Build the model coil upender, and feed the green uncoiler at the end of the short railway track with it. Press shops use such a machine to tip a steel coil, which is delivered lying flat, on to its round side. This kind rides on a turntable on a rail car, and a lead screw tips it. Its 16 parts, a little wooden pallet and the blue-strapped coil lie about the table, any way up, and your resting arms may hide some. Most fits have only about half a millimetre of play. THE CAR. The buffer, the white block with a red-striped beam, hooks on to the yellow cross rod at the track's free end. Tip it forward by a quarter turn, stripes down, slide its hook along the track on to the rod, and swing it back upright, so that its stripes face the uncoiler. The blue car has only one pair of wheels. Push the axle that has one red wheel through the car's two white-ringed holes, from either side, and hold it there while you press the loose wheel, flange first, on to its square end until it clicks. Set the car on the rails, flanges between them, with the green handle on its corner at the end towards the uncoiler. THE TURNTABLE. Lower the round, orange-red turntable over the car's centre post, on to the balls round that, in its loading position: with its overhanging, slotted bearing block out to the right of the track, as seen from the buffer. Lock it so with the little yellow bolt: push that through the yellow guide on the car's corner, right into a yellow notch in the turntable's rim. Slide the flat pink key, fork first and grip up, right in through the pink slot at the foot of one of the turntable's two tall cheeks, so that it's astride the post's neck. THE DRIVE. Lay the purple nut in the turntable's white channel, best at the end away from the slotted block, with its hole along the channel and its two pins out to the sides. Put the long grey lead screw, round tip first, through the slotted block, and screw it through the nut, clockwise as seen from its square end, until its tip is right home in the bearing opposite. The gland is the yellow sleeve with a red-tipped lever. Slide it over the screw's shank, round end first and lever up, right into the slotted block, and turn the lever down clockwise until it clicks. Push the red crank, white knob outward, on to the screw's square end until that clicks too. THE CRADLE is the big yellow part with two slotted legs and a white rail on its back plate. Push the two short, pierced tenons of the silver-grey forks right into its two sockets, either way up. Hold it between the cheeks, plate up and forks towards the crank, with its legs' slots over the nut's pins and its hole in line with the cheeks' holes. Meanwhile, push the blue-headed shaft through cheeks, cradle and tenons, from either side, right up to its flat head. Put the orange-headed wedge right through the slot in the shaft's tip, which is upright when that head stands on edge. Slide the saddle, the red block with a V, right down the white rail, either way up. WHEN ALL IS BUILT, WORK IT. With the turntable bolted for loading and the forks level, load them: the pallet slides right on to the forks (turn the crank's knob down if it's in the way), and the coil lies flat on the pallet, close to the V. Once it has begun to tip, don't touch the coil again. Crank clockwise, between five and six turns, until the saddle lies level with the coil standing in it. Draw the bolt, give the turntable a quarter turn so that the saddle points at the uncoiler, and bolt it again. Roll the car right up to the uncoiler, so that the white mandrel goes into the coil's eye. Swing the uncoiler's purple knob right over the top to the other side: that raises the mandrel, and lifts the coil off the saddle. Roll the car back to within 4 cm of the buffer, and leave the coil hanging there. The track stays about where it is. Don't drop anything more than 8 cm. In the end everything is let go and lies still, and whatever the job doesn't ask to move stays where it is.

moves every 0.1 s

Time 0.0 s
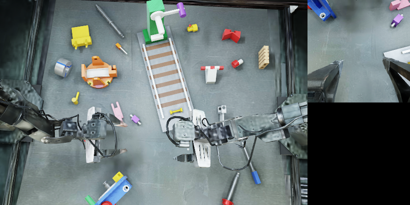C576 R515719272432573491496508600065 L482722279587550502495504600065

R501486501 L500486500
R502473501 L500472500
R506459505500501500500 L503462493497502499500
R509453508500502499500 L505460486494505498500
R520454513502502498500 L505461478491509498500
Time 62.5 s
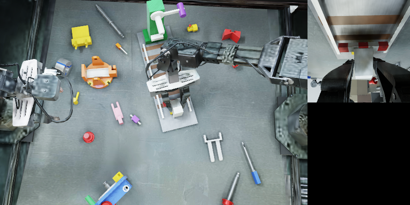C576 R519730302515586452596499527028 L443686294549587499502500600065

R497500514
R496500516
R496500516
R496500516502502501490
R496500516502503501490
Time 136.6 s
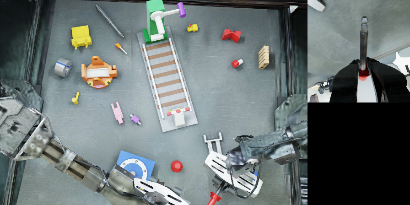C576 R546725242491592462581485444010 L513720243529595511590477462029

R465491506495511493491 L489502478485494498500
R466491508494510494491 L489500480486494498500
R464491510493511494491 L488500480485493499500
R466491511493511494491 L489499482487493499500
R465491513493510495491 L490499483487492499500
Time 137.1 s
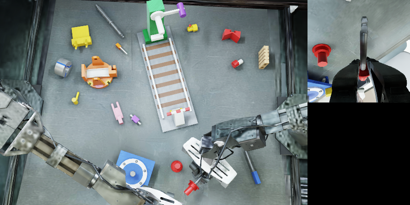C576 R532725249495590456568471433010 L509720236530595495592469477029

R464491515492510495491 L489499482486492499500
R465490515492510495491 L489498483486492499500
R466490518492510496491 L489497483486492500500
R466491520491510496491 L489497484486491500500
R467489520492510497491 L489497484487491500500
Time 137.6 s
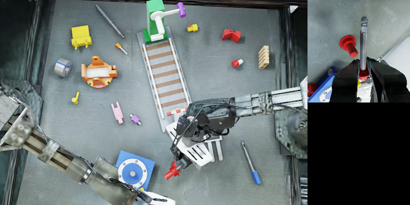C576 R519725259497585448554458428010 L505720230533592480594466495029

R468489522491510497491 L489496485487491500500
R468489524491509497491 L489496485486490500500
R473489521492508498491 L490497487488491500500
R475488522493508499491 L490495487486489501500
R475489522492508498491 L489495487484487501500
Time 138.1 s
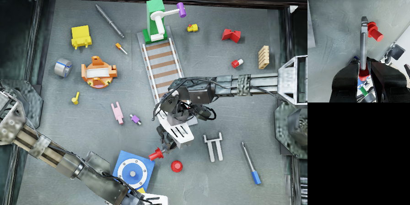C576 R509725270495579439542446427010 L502718225536588468593467515029

R476488522492507499491 L489493487482485501500
R479488521493506500491 L489493489483485501500
R485488511496504501491 L489493490483485502500
R491488503497502502491 L489493491483484502500
R493487497499501502491 L491494494483484502500
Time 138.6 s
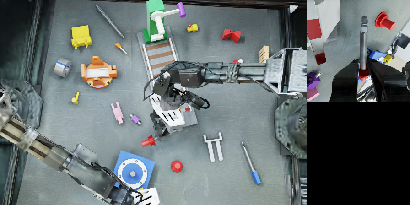C576 R505725278493575435536441428010 L499714222543579457587477543029

R494488496 L492494497484484502500
R494488496 L492494499484483502500
R495488496 L492495500484483502500
R496488496 L493495503485482502500
R495487495499500503491 L493495504485482502500
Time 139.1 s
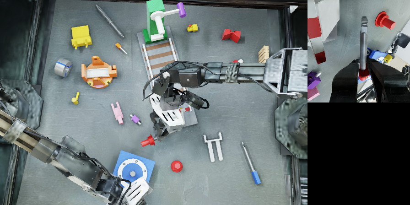C576 R505725278494575435535440428010 L497710223553570451573492568029

R495488496499500503491 L493496507486483502500
R495489496 L493497508486483502500
R495488495 L493499511486482503500
R495488495 L493499513486482503500
R495489496 L493500516487482502500
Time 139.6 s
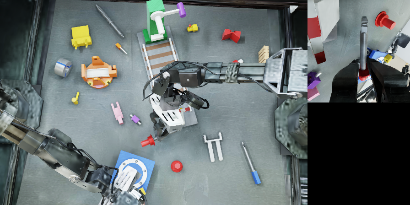C576 R505725278493575435535440428010 L495707228564561453552511585029

R495488496 L493501517488482502500
R495488496 L493501520488481502500
R495487496499500503491 L492503521488481503500
R496489496 L492504524489480503500
R497491497 L491505525489480502500
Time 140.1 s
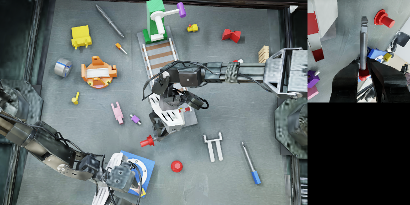C576 R504725278493575434535440428010 L493706237575554462526529592029

R497491497 L490506527490480502500
R497492497 L490507529490481502500
R497492497 L488509531491481502500
R497492497 L488510533491480502500
R497492498 L487511536492480502500
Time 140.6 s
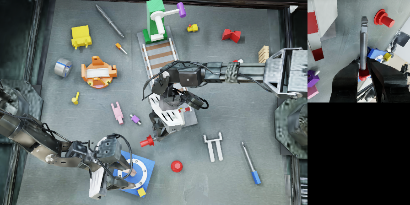C576 R504724278493575434535440428010 L490706250583551477497545589029

R497492498 L485512536492480502500
R497492498 L483513537493479501500
R499493498 L483513537494480501500
R500496498 L487512526497487501500
R500498498 L489513522498489502500
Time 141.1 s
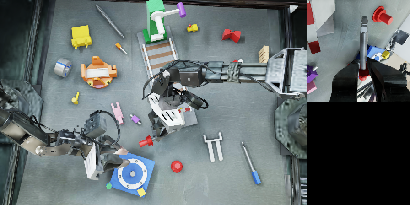C576 R503723278492575434536441428010 L485707264587549494474555579029

L491514521498490502500
L492514520498491502500
L492514517500493502500
L496514515501494502500
L499514514501495502500
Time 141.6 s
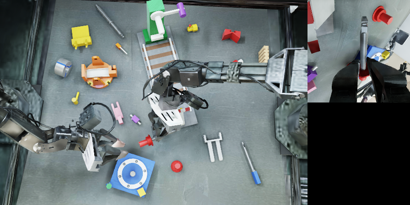C576 R503722278491575434537441428010 L484708270588548501466559573029

L500516513501496502500
L500516513502496502500
L500517512502496502500
L499517511502497503500
L499515509502498503500
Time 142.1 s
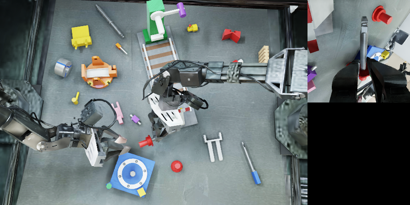C576 R503722277491575434537441428010 L485710273588548505463561570029

L498514507503499503500
L497513505503499503500
L497513504503500503500
L497512504502500503500
L497512504503500503500
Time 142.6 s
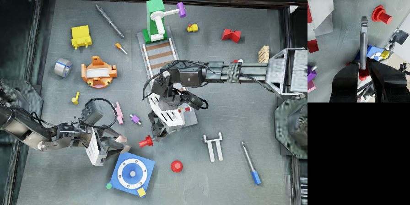C576 R503722277491575434537441428010 L485710273588548505463561570029

L497512504502499503500
L497512504503499503500
L497512503503500502500
L497511503503500502500
L497511503503500502500
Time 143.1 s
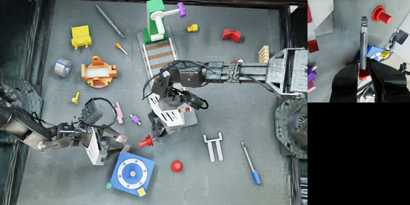C576 R503722277491575434537441428010 L485710274588548506462561570029

L496512503503500503500
L496513503503500503500
L496513503503500503500
L497512502503501503500
L497511502502501503500
L497512502503501503500
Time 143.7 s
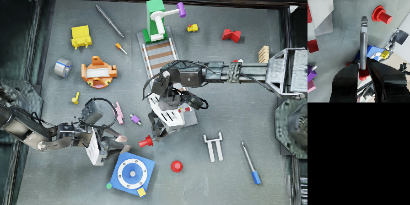C576 R503722277491575434537441428010 L485710274588548505462561570029

L497511503503500503500
L497511504503500502500
L497511503503500502500
L497512503503500503500
L497512504503500503500
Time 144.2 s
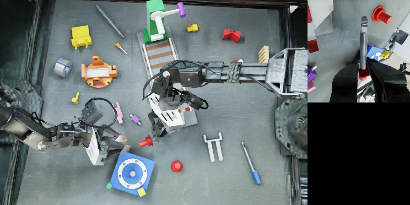C576 R503722277491575434537441428010 L485710274588548506462561570029

L497512503503500503500
L497511503503500503500
L497511503502500503500
L497512503502500503500
L497511503503500502500
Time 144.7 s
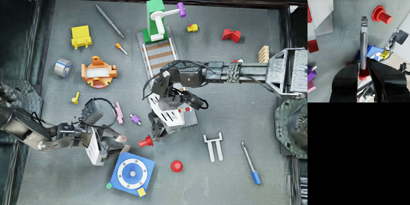C576 R503722277491575434537441428010 L485710274587548506462561570029

L498510503503500502500
L497511503502500502500
L497512503502500503500
L497512503503500503500
L497512503503500503500
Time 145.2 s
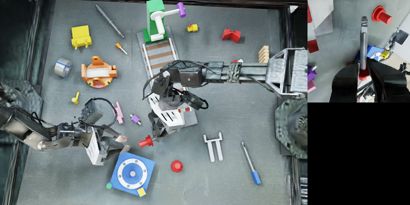C576 R503722277491575434537441428010 L485710274587548506462561570029

L497511503503500503500
L497511503503500502500
L497511503503500502500
L497511503503500502500
L497511502503501503500
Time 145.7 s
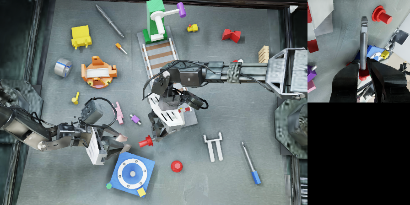C576 R503722277491575434537441428010 L485710274588548506462561570029

L497512503502500503500
L497511502502500503500
L497511502503500503500
L497511503503500502500
L497510502503501502500
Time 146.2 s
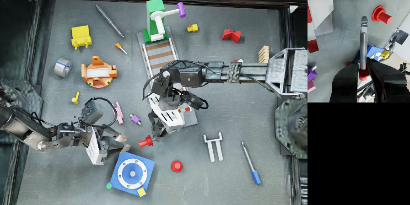C576 R503722277491575434537441428010 L485710274588548506462561570029

L497511502502501502500
L497511502502500503500
L497511503502500503500
L497511503503500503500
L497510502503500502500
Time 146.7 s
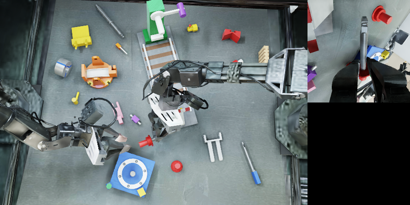C576 R503722277491575434537441428010 L485710274587548506462561570029

L497511502503500503500
L497511503503500503500
L497511503503501502500
L498510502502501502500
L498510502502501502500
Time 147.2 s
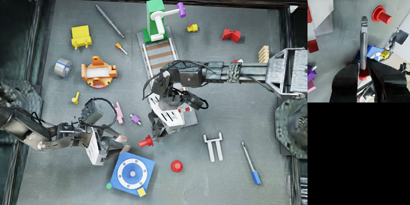C576 R503722277491575434537441428010 L485710274588548505462561570029

L497512503503500503500
L497511504503500503500
L496514505503500503500
L496517505504500504500
L496516505504499504500
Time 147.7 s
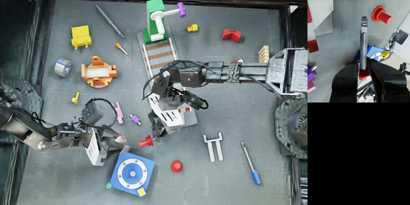C576 R503722277491575434537441428010 L485711274587549505462560570029

L495518507504499504500
L495518506505500504500
L495517506504500504500
L496514505504500503500
L496513504503500503500
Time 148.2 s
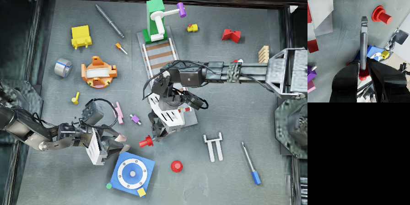C576 R503722277492575434537441428010 L484713274587550507461558571029

L496513505503500503500
L496512504503500503500
L497512504503500503500
L497512504503500503500
L497512504503500503500
L497512504503500503500
L496512504503500503500
L496512504503500503500
L497512504503500503500
L497512504503500503500
L497512504503500503500
L497512504503500503500
L497512504503500503500
L496512504503500503500
L496512504503500503500
L496512504503500503500
L497512504503500503500
L497512504503500503500
L497512503503500503500
L496512504503500503500
L496512504503500503500
L496512504503500502500
L497511504503500502500
L503514504503500502500
L508518504503500503500
L513518505502499502500
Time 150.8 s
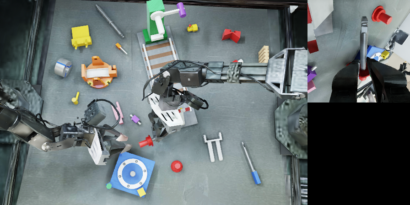C576 R503722277492575434537441428010 L486715275586550507460557572029

L515516504
L511514504
L509513503
L508512503
L509512503
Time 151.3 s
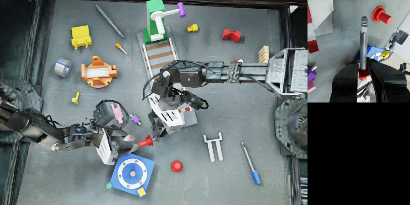C576 R503722277491575434537441428010 L491718275586550508460558571029

L506511503
L505511502
L506511503
L506512503
L506512504
